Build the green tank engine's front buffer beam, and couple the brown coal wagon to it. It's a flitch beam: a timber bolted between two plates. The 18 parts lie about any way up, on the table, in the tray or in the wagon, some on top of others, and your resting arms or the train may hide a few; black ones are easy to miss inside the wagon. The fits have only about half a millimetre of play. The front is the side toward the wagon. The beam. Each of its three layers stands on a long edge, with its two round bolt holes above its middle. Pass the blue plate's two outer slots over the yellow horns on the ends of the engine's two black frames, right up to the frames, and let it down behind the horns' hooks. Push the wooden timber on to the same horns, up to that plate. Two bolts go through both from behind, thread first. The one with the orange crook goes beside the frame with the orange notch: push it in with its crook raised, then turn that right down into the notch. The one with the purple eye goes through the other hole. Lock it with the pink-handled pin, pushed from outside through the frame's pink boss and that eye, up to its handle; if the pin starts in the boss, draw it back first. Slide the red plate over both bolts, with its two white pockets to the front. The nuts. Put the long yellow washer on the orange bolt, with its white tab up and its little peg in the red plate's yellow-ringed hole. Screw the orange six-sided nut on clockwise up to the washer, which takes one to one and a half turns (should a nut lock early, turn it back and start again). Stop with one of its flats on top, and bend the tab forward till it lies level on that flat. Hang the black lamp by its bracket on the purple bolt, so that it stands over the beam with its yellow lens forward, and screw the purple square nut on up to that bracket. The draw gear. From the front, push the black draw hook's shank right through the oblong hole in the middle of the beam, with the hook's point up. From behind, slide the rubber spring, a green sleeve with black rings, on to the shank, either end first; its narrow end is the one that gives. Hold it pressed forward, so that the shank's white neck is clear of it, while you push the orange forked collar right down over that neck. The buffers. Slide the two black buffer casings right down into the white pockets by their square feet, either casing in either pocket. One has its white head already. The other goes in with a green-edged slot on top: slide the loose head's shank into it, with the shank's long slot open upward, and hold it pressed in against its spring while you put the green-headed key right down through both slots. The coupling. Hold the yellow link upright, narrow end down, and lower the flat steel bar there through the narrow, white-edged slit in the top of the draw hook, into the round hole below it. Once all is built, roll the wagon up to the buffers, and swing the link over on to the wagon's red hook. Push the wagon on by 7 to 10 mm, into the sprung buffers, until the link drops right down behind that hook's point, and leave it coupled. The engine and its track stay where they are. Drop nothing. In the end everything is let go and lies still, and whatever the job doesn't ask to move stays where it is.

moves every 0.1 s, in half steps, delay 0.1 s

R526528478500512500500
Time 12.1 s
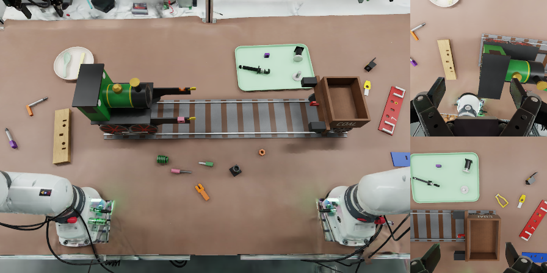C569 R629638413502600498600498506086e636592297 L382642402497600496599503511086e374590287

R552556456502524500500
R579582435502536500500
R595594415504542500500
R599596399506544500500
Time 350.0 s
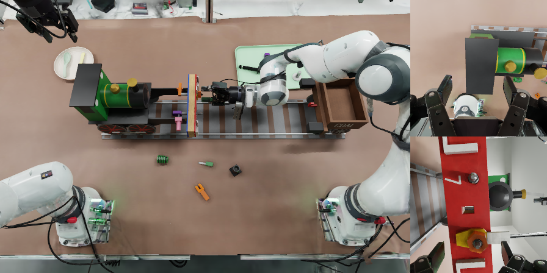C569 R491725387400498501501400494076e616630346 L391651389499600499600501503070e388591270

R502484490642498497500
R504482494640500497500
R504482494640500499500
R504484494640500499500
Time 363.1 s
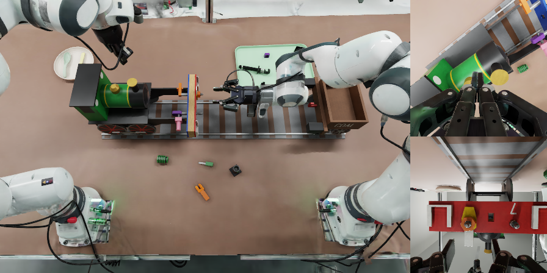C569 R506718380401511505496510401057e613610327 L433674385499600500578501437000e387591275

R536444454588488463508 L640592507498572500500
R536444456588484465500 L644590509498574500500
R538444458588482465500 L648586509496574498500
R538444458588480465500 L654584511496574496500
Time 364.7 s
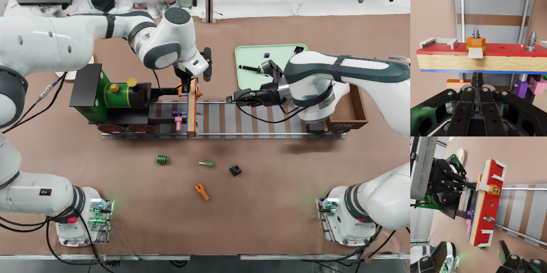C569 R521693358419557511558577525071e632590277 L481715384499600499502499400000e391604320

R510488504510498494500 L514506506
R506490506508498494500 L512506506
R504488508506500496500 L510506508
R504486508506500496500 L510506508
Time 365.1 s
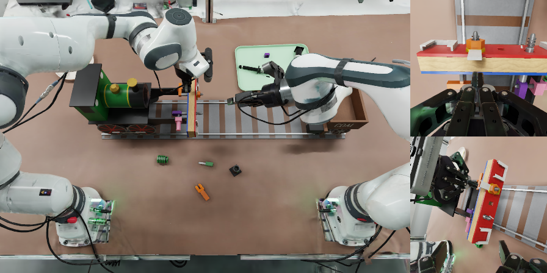C569 R522693357419558511559576529071e633590275 L482715384499600500502500400000e391604320

R504486508506500496500 L510506506
R504486508506500496500 L510506504
R504486508506500496500 L508504502
R504484508506502496500 L504502500
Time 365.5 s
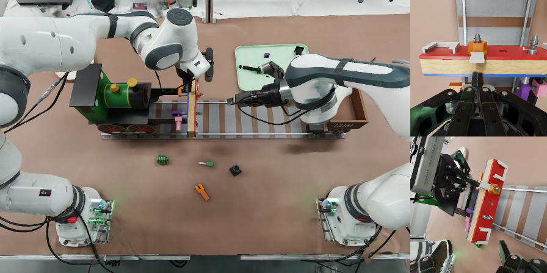C569 R522693357420558511559575529071e633590275 L483716385499600500501500400000e391605321

R504484508506502498500
R502484508506502498500
R502484508506502498500
R502484508506502498500
R502484508506502498500
R502484508506502498500
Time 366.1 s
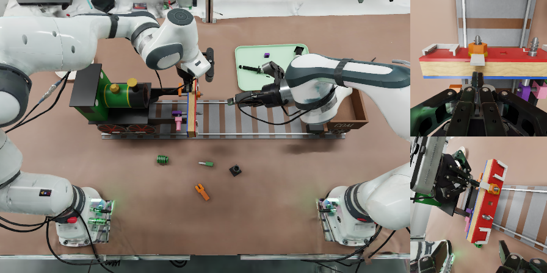C569 R522693357420559511559575529071e633590275 L483716385499600500501500400000e391605321

R500484506
R498484504
R498488502
R498492502
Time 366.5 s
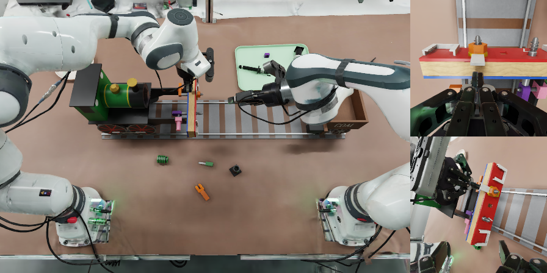C569 R523692358420559513560574530071e633590274 L483716385499600500501500400000e391605321

R500496502
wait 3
L504500500
L510500498
L514500498
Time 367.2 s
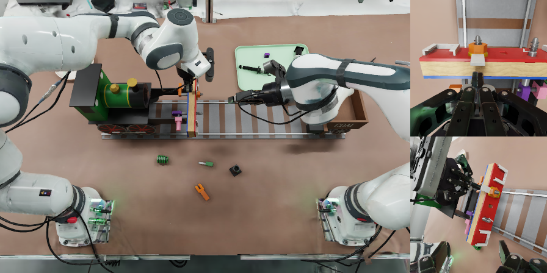C569 R523691358420559513560574531071e634590274 L483716385499600500501500400000e392605321

L518502500
L520504500
L518506502
L518508502
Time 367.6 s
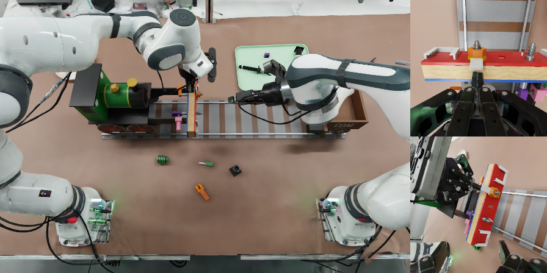C569 R523691358420559513560574532071e634590274 L485715384500600501501501400000e392605321

L520512502
L518512504
L518514502
L520514502
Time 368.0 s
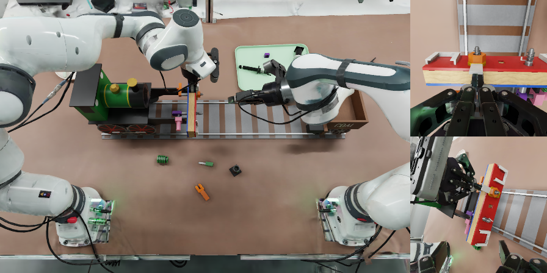C569 R523691358420559513560574531071e634590274 L488715385500600501501501400000e393606322

L520514502
L520516502
L520518502
L518520502
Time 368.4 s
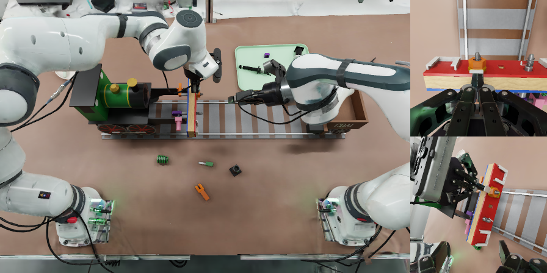C569 R523691358420559513560574531071e634590274 L490716385500600501501501400000e394607323

L518522500
L516524500
L514522500
L514524500
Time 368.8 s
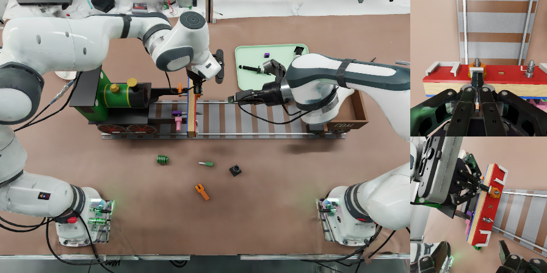C569 R523691358420559513560574531071e634590274 L492717385500600501501501400000e396609325

L512526502
L512526502
L508530502
L506532502
